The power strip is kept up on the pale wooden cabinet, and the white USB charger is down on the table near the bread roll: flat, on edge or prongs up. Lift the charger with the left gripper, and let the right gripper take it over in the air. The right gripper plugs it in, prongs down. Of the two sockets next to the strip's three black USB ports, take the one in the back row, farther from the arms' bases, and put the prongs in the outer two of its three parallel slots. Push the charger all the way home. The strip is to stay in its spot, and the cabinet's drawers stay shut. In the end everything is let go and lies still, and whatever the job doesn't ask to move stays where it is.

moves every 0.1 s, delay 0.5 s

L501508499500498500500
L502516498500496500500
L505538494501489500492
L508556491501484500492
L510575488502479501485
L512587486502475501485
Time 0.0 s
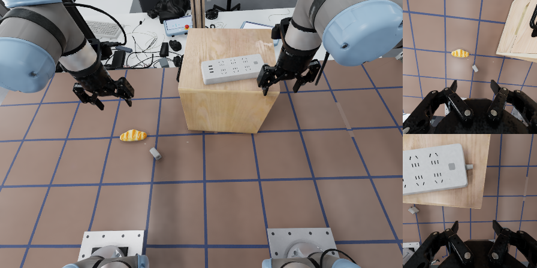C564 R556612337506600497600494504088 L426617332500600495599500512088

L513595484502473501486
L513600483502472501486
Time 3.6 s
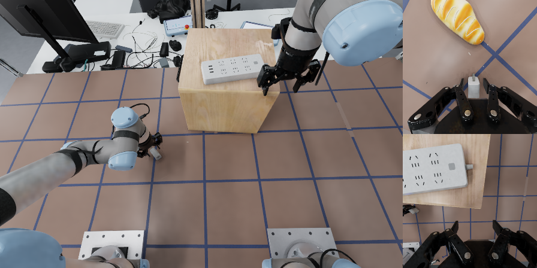C564 R556612337506600497600494504088 L433696321500600500576500565054

L500499500500500500471
L500490500
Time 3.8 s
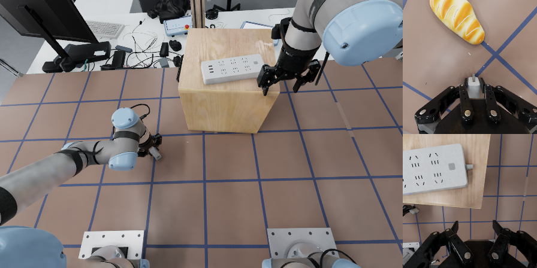C564 R556612337506600497600494504088 L433696321500600500576500565029

L500482500
R492497499500501502500 L500458501
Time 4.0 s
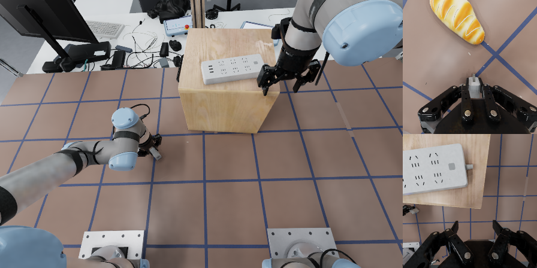C564 R556612337506600497600494504088 L433696321500600500576500565029

R484495498501502504500 L500438502
R463487495502505511500 L505419503498497497490
R443480492503507516500 L510406503496495493472
R425472489504509521494 L518399505492490488478
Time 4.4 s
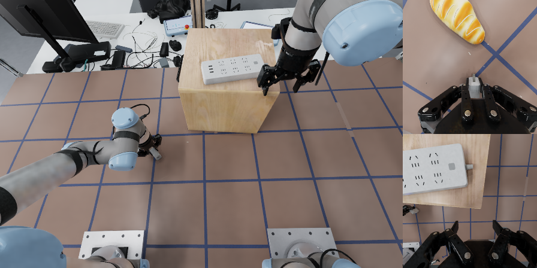C564 R556612337506600497600494504088 L433695321500600499576500565029

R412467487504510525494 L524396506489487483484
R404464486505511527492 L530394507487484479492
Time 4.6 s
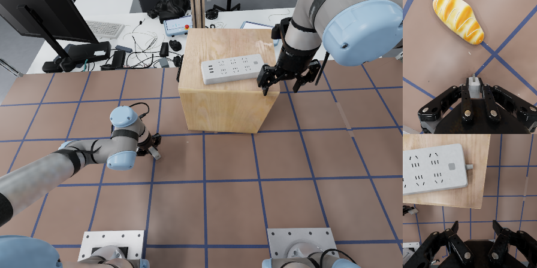C564 R555612337505600497600495503088 L433690321500600499576500565027

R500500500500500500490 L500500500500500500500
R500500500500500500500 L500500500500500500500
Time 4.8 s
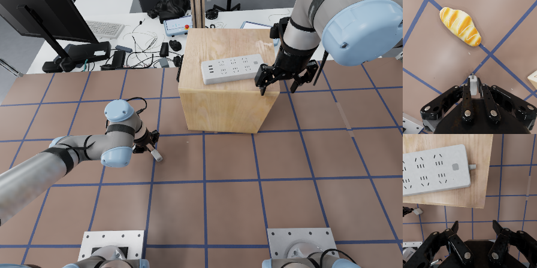C564 R551611336501600497600499501088 L434680322501600499575500566016

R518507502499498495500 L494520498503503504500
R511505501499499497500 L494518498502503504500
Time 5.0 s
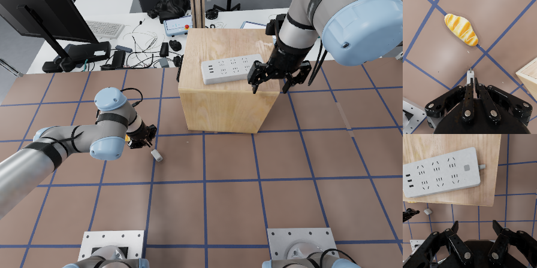C564 R541607335491600499600509497088 L436668322507600495572498569000

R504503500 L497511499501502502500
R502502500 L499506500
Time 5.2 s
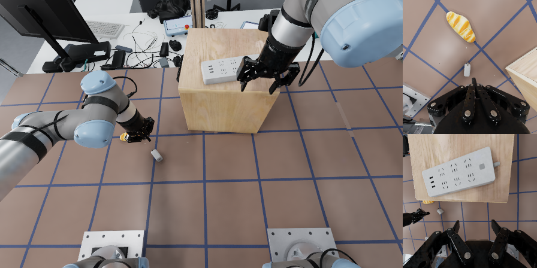C564 R531604334482598502598518493082 L439657323515598491568497573000

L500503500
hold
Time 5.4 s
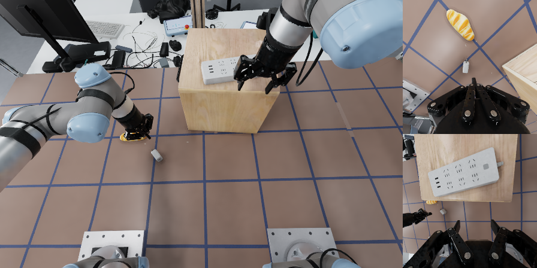C564 R534605334485599501599515495079 L438660323513599492569497573000

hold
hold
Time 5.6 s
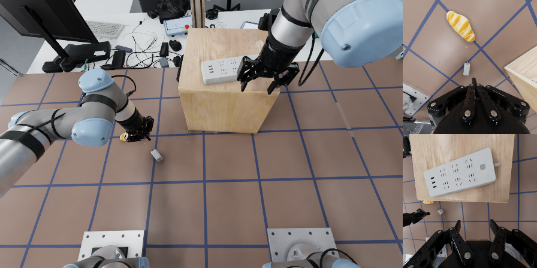C564 R535605334486599501599514495078 L438662323512599492570497572000

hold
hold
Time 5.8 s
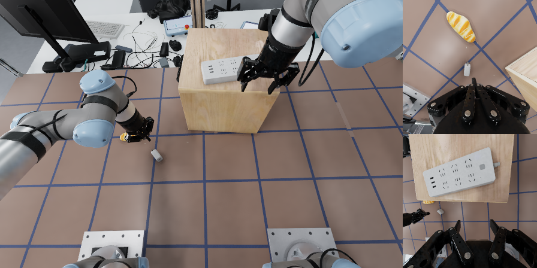C564 R535605334486599501599514495078 L438662323511599493570497572000

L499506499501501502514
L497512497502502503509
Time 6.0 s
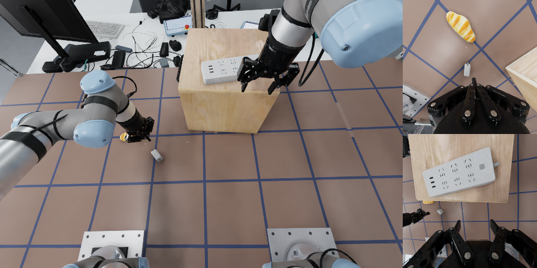C564 R536606334486599501599514495078 L438662323511599492570497571000

L495526494504505506532
L492539491506508508532
L491545490507509509536
L491548489507510510539
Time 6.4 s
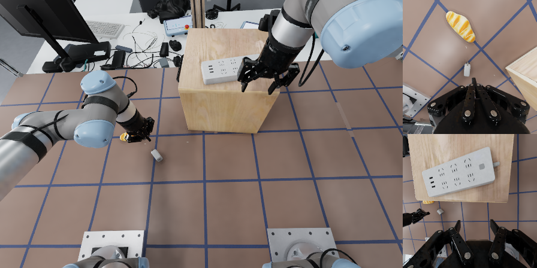C564 R536606334486599501599514495078 L438662323511599493570497571000

L492540491506508508529
L494532492505506507522
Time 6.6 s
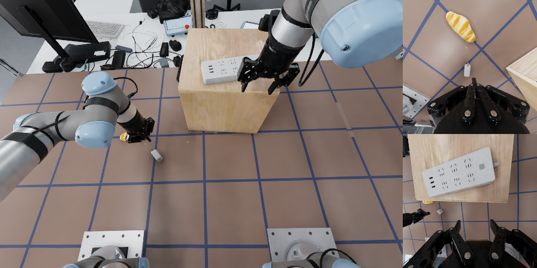C564 R536606334486599501599514495078 L437664322510599493571498570014

L496521495503504505507
L497512497502502503505
